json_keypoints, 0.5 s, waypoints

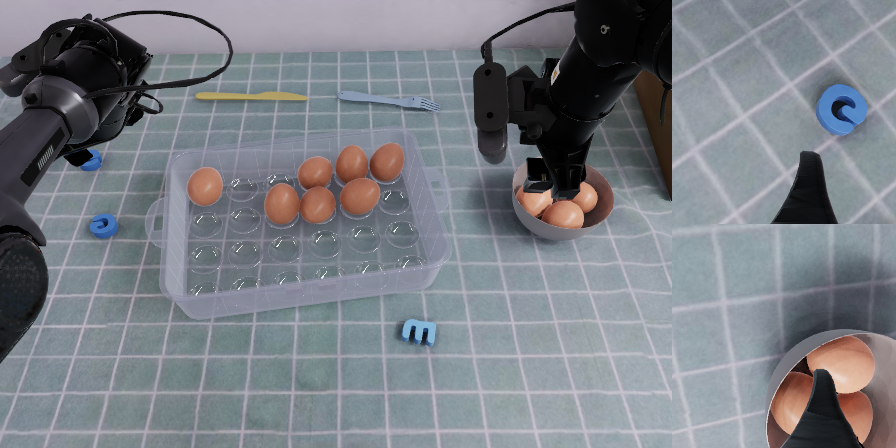R 460 -158 115, 28 1 -96, 96 -7 28, 52. L 553 362 71, 38 47 -80, 81 -59 4, 55. Camera 48 48 543, 61 1 -79, 0 -100 -2
{"right": {"points": [426.3, -159.3, 230.0, 425.2, -155.3, 104.8, 494.2, -160.6, 124.7]}, "left": {"points": [506.9, 306.0, 167.2, 583.0, 339.9, 73.1, 522.6, 383.9, 69.9]}}

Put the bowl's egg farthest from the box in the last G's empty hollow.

{"right": {"points": [423.9, -214.7, 239.3, 421.3, -228.9, 115.0, 489.8, -219.0, 133.0]}, "left": {"points": [506.8, 306.1, 166.9, 582.7, 340.2, 72.8, 522.5, 384.1, 69.6]}}
